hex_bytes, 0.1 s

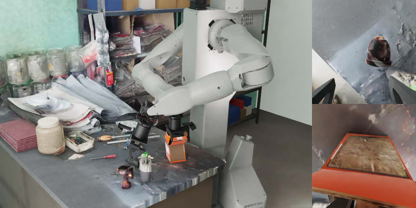R 91 805 1627, 0 100 1, 29 1 -96, 26. L -95 703 1334, -36 93 4, 5 -2 100, 71. Camera 885, 0 34 94, 100 0 0

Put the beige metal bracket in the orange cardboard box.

80C7F57138088097FFB6D800800800800800800336
